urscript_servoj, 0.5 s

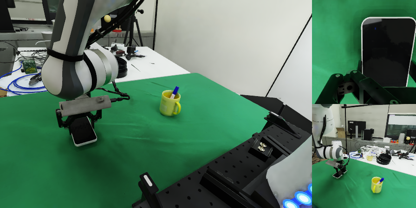R joints 26 58 1 -102 2 162 25, 549 278 21, 1 2 -100, 2 100 2, 75. Camera 43 355 459, 66 -53 -53, -55 -83 13
servoj([0.4594, 1.0188, 0.0173, -1.7803, 0.0263, 2.8238, 0.4369])
rq_move(39)

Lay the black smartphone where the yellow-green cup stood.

servoj([0.4781, 1.0404, 0.0026, -1.7301, 0.0098, 2.7779, 0.4519])
rq_move(155)
